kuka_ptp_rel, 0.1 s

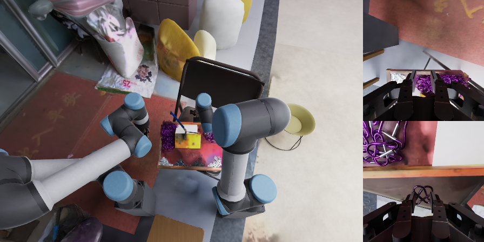R joints -166 -70 127 -164 -95 -164, 477 -70 42, 29 -1 -96, 3 100 0, 25. L joints -223 -119 140 -111 -90 -134, 281 229 172, 0 0 -100, 100 2 0, 26. Camera -176 13 1062, 52 3 -86, 2 -100 -2

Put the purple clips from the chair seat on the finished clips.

R: PTP_REL {A1 -0.17, A2 -0.62, A3 0.27, A4 0.35, A5 0.05, A6 -0.16}
R: GRIP(0.0)
